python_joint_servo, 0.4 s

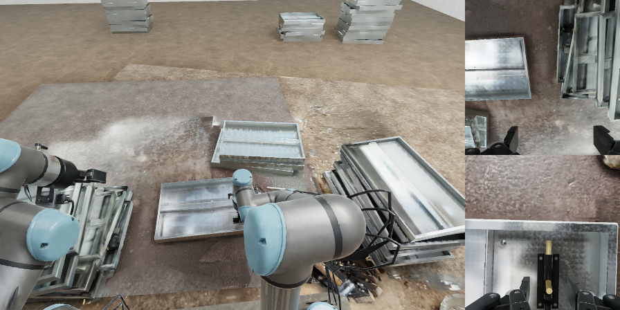R joints 97 -73 124 -142 -90 -86, 451 -116 27, 0 0 -100, -100 -5 0, 47. L joints 72 -126 110 -102 -82 -16, 376 363 449, 49 -1 -87, -1 100 -1, 88. Camera -71 -48 1001, 69 -4 -72, -6 -100 0
right.servo_j([1.695, -1.272, 2.169, -2.470, -1.574, -1.498])
right.gripper.move(0.047)
left.servo_j([1.257, -2.196, 1.919, -1.781, -1.427, -0.287])
left.gripper.move(0.088)

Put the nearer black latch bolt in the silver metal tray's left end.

right.servo_j([1.696, -1.341, 2.140, -2.372, -1.576, -1.492])
right.gripper.move(0.046)
